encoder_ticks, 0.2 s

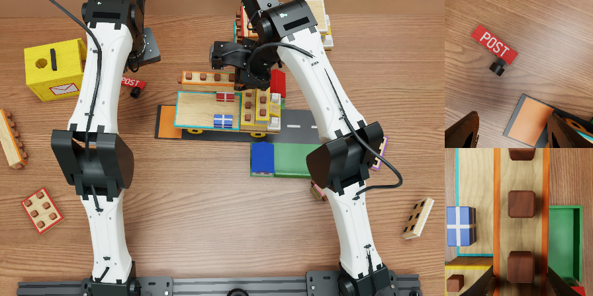R joints 23 142 149 -88 -19 -61, 445 -11 167, 5 36 -93, 100 -9 1, 31. L joints -5 133 136 -79 -7 -24, 498 221 171, 25 9 -96, 34 -94 0, 53. Camera 18 44 908, 34 -2 -94, -3 -100 1
2308,3661,3746,1052,1836,1351,31,1993,3564,3595,1148,1973,1771,53

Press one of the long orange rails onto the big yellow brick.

2303,3659,3737,1053,1827,1343,17,1993,3564,3595,1148,1973,1771,53
